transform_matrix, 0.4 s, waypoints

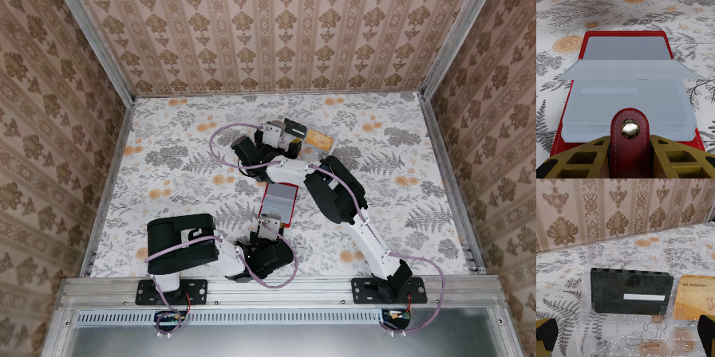R 476 -23 93, 84 -50 -22, -49 -87 8, 94. L 197 15 18, 88 -22 -42, -24 -97 -1, 21. Camera -166 -1 954, 49 3 -87, 0 -100 -3
right matrix: 0.231 -0.491 0.840 0.476 -0.039 -0.868 -0.496 -0.023 0.972 0.081 -0.219 0.093; gripper: 0.094
left matrix: 0.407 -0.241 0.881 0.197 -0.109 -0.970 -0.215 0.015 0.907 -0.009 -0.422 0.018; gripper: 0.021

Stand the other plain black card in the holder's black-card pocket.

right matrix: 0.191 -0.509 0.839 0.476 -0.068 -0.860 -0.506 -0.027 0.979 0.040 -0.199 0.122
left matrix: 0.407 -0.241 0.881 0.197 -0.109 -0.970 -0.215 0.015 0.907 -0.008 -0.421 0.019; gripper: 0.000
